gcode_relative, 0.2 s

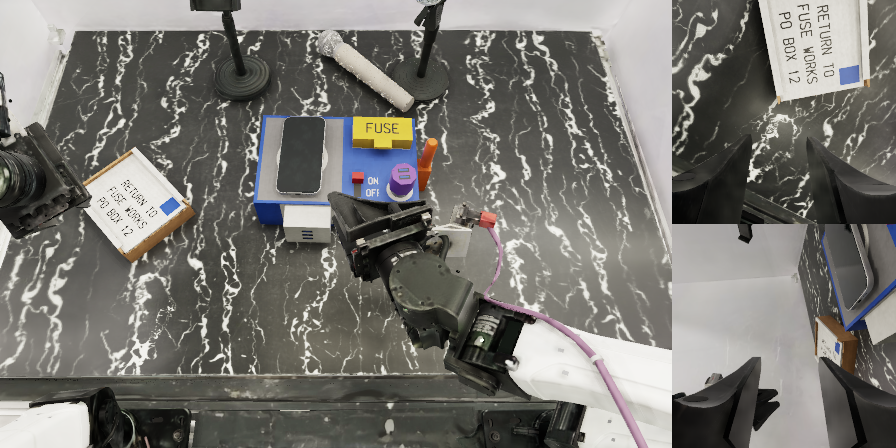R 261 -10 195, 92 33 -20, -18 -10 -98, 44. L 267 349 192, 47 24 -85, 56 -82 7, 41. Camera -2 1 717, 42 0 -91, 0 -100 0

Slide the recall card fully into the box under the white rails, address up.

T1 G91 G1 X0.0 Y0.0 Z0.0 A0.0 B0.0 C0.0 S44.4
T2 G91 G1 X-0.4 Y0.1 Z-0.6 A-0.1 B-0.3 C0.3 S39.9
